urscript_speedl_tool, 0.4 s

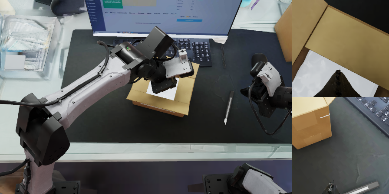R 296 602 270, -53 71 46, 66 0 75, 0. L 95 654 327, 58 81 10, 17 0 -99, 0. Camera 813, 1 92 39, 100 -1 0

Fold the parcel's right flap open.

speedl(in_tool([0.000, 0.000, 0.000, 0.00, 0.00, 0.00]), a=5) # right
rq_move(255) # right
speedl(in_tool([-0.030, 0.001, 0.052, 0.00, 0.01, 0.00]), a=5) # left
rq_move(255) # left
